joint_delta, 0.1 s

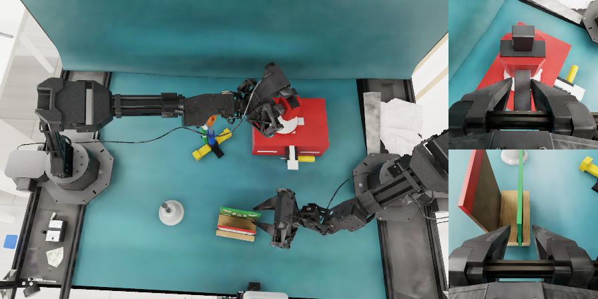R joints 30 9 50 64 -34 -35, -114 -75 73, 10 81 -58, 99 -11 1, 31. L joints 10 20 -8 -158 -36 148, 151 -106 206, 34 -62 -71, -88 -48 0, 22. Camera -254 9 988, 34 2 -94, 5 -100 0

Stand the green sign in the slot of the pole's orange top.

R499504493500503501469 L500500500500500500483
